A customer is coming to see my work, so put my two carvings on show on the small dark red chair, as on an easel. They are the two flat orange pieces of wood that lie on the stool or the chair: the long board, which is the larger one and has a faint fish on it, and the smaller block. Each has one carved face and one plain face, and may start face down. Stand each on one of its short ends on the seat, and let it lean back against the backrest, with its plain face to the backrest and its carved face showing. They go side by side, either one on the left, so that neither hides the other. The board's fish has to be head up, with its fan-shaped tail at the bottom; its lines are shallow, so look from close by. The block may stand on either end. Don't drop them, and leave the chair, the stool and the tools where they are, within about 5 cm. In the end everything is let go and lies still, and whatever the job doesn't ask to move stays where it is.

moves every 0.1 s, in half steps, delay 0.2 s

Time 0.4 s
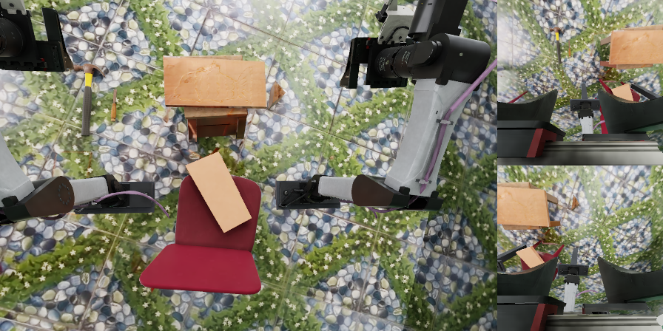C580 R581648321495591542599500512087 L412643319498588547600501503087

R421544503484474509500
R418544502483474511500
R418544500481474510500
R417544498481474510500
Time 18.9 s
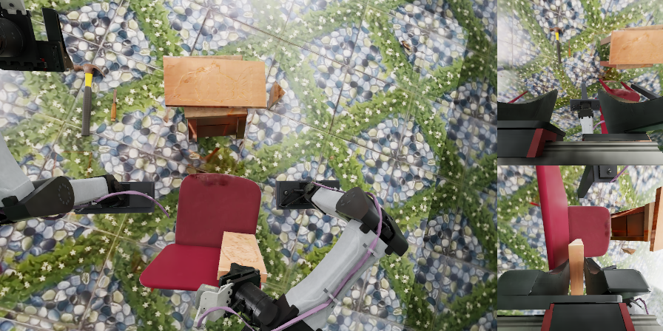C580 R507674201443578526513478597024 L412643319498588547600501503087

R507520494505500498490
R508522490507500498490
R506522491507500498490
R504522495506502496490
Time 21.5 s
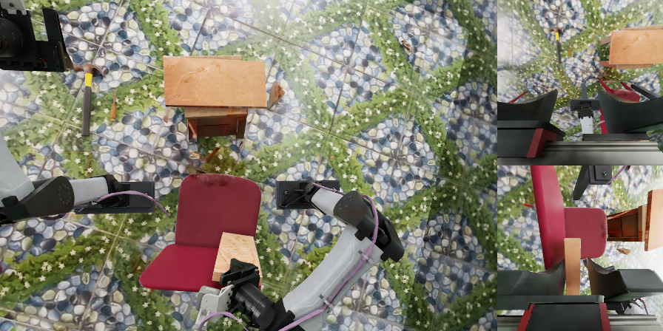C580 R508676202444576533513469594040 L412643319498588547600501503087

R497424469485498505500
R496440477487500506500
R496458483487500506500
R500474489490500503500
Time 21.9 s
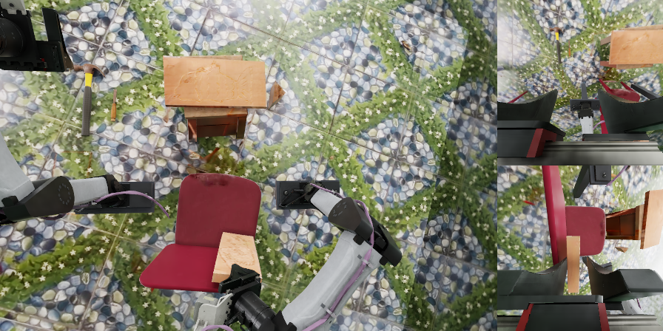C580 R508669198444577531513471595040 L412643319498588547600501503087

R501476492492498503500
R501476492492498503500
R501476492492498503500
R502478494492498503500
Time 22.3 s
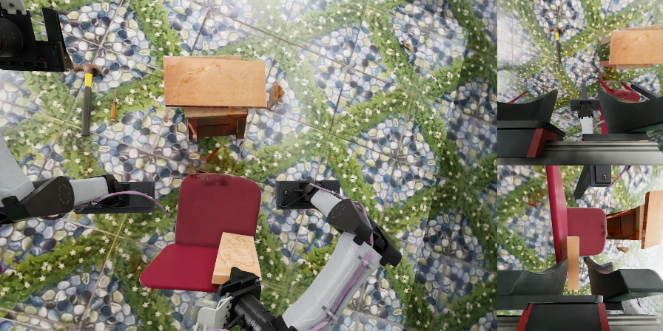C580 R507668198444577530513472595040 L412643319498588547600501503087

R503484497495500502500
R502486501
R502488501
R502492501
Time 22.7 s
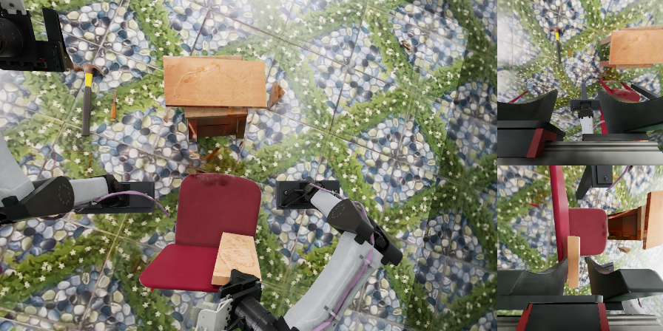C580 R507666197444577529513473596041 L412643319498588547600501503087

R502494501
R502494501
R501496503
hold
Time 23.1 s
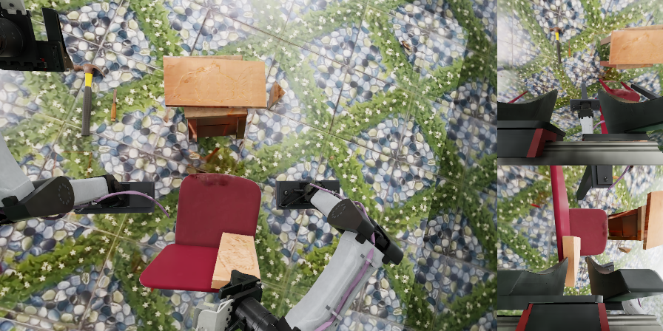C580 R507666197443577528513474596041 L412643319498588547600501503087

hold
hold
hold
hold
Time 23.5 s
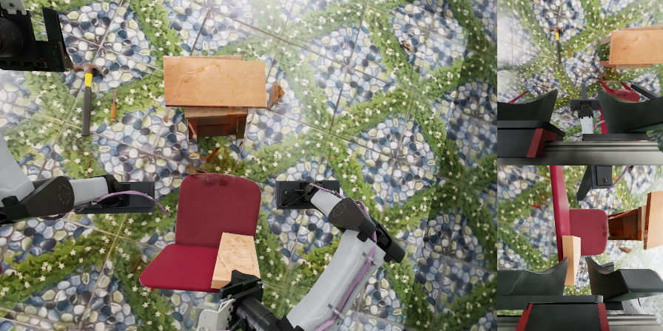C580 R508665197443577528513475596041 L412643319498588547600501503087

R490472531502504501500
R478442562506508502500
R465440579507508503526
R456456590511506504526
R460478592517502500515
R462500592526500495500
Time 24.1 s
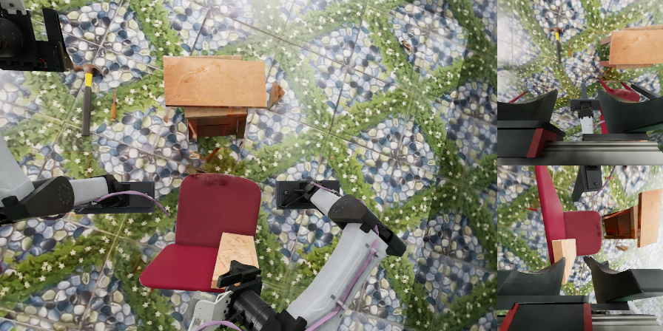C580 R504658207444577532518474595066 L412643319498588547600501503087

R460518592528498494500
R462532592532498491500
R477528570525496491500
R477528568526496489500
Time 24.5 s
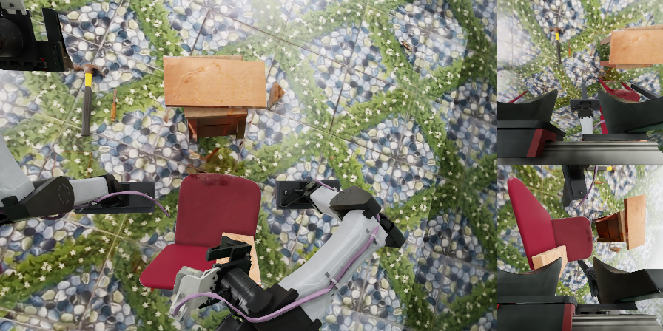C580 R498658219445574539520467592066 L412643319498588547600501503087

R473534573528496489500
R468542588530498488500
R481534570526496489500
R484534569527496487500
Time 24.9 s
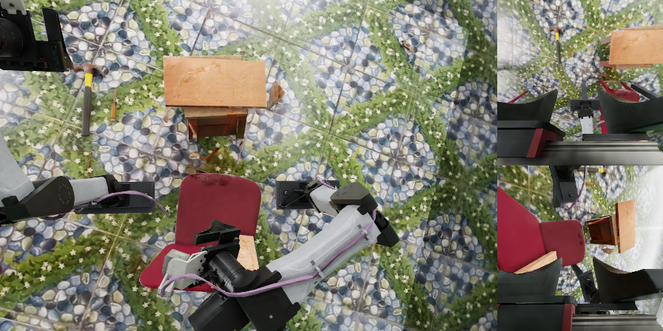C580 R493663228447572545519459589066 L412643319498588547600501503087

R480538574529496488500
R475548587531498486500
R486538570527498487500
R488538568527498485500
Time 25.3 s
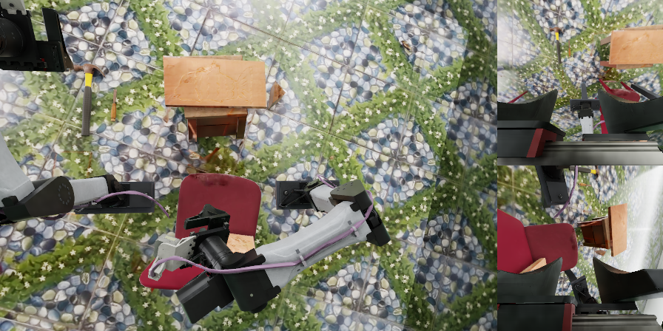C580 R489668237449569551518451585066 L412643319498588547600501503087

R483546575530500484500
R480556589533502481500
R489548571529502481500
R492554570530502478500
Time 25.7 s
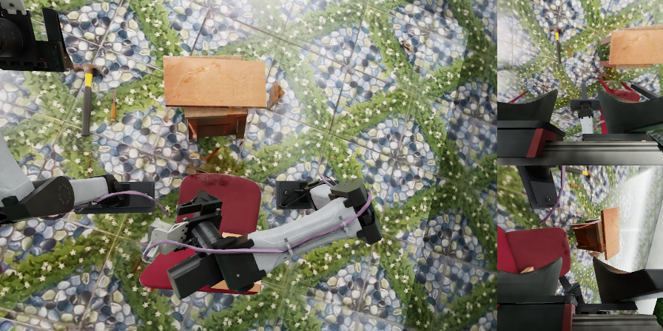C580 R485672247450565557518443580066 L412643319498588547600501503087

R488560575530502479500
R486568591533504476500
R497558572529502475500
R500556571529504475500
